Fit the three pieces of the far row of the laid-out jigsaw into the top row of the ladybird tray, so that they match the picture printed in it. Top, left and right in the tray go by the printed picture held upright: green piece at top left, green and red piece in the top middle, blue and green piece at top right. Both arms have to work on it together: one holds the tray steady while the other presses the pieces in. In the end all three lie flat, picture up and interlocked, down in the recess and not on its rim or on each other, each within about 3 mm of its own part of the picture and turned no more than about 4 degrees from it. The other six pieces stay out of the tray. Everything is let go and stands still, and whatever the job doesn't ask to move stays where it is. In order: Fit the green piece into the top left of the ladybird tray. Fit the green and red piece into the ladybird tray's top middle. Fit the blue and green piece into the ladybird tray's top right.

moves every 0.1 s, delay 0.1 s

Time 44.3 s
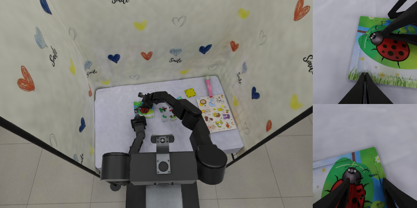C561 R466818423433573512518501598052e551753371 L461821397485568571598500521003e436803296

R505501502 L500505499
R504501502 L500505498
L500505498
L500505499
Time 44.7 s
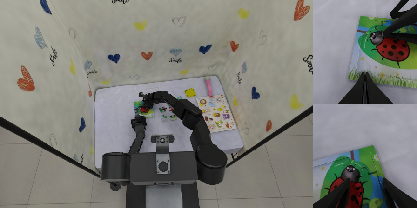C561 R467818423433573512518501598052e552753371 L461821397485568571598500521003e436803296

L500505499
R503500499500500500460 L500505498
R507500498500500500460 L500505498
R509501497500500500463 L500505499
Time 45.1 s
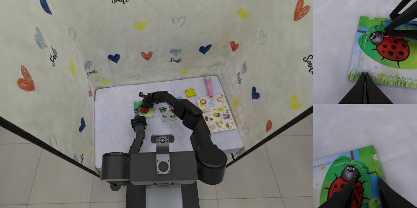C561 R467818423433573512518501598037e552753371 L461821397485568571598500521003e436803296

R508504495500500500484 L500505498
R503505493 L500505498
R500508492 L500505498
R499513492 L500505499
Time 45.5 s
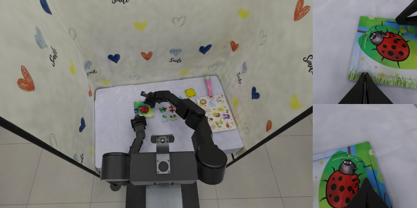C561 R471816425433573514519499598000e556753371 L461821397485568571598500521003e436803296

R500515492 L500505498
R500516492 L500505498
R500516492 L500505499
R499515491 L500505498
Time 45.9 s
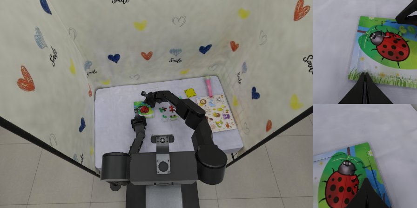C561 R471816425432572514520499598000e556753371 L461821397485568571598500521003e436803296

R499514490 L500505498
R499514490 L500505498
R498513490 L500505499
R499510493 L500505498
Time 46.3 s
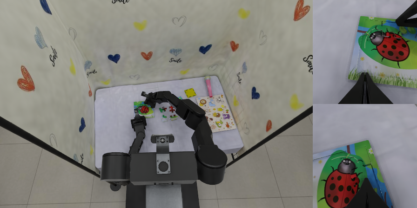C561 R471818424432572514520500598000e556754371 L461821397485568571598500521003e436803296

R499505497 L500505499
R499503498 L500505499
R498502498 L500505498
R498501498 L500505498
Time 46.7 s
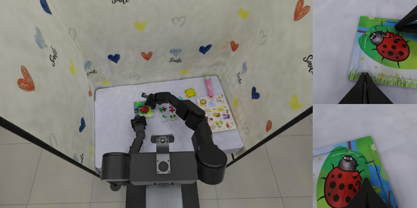C561 R472820424433573513520500598000e556754371 L461821397485568571598500521003e436803296

R498501498 L500505498
R498500499 L500505498
R498500499 L500505498
L500505498
L500505498
L500505499
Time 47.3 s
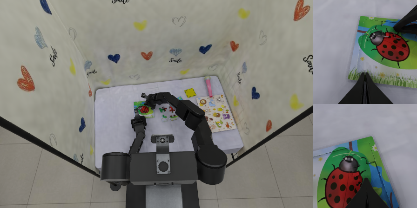C561 R471820423433573513519500598000e555754371 L461821397485568571598500521003e436803296

L500505499
R499500501500499500500 L500505498
R498500503 L500505498
R498500505500499499500 L500505498
R499500507500498499500 L500505498
R498500507 L500505498
